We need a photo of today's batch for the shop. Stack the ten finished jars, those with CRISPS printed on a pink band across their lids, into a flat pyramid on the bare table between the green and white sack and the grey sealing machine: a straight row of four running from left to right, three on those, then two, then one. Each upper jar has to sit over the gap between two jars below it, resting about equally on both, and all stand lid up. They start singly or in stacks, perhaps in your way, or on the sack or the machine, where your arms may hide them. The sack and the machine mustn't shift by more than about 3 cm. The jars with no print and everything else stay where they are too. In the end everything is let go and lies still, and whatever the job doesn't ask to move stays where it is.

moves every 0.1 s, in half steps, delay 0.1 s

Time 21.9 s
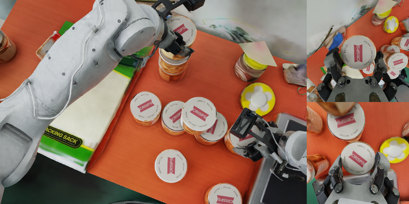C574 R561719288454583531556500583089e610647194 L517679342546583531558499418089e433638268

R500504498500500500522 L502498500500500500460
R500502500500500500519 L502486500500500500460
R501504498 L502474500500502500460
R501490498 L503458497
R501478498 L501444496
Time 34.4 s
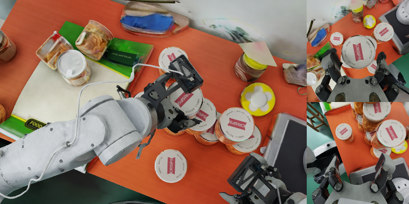C574 R546692261448571548567499574109e621621171 L519677301558571540557499418109e411655250

R451510510 L481468490
R441512512 L474454488
R425516514 L481454515
R417520516 L489462540
R414522517 L494472578497498503500e515462544
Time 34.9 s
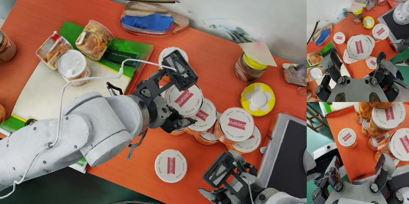C574 R532697264449571548567499574109e615639175 L515668302558571540557499418109e411651254

R416522518 L502476600495498505500e527452553
R424518516 L503474621498498507500
R433516514 L506476618496498507500
R447512511 L505486604496498507500
R457510508e464538513 L504494583498498507500
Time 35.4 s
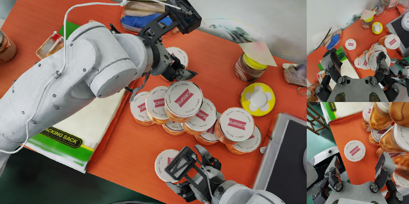C574 R515703268448571548567500574109e605656182 L516662328554575537557499418109e419642264

R471504507e475526506 L501528564495498505500
R480502503 L502558549495500505500
R492502502 L500600533492500508500
L500622525492500510500
L499634513492500510500
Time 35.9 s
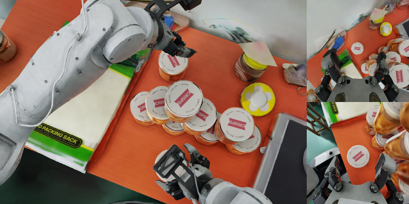C574 R511704268448571548567500574109e601660184 L517677341551579535557499418109e427640267

L497638503492500510500
R498496500 L495618497494500508500
L495598495493500506500
L497566495495500505500
L499546494
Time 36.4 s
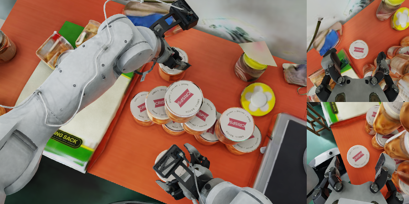C574 R511704268448571548567500574109e601660184 L516700343547582532557499418109e433643265

L501524496
L499516494
L499510494
L499508494
L499508494
L499508494
L497510495
L497510495
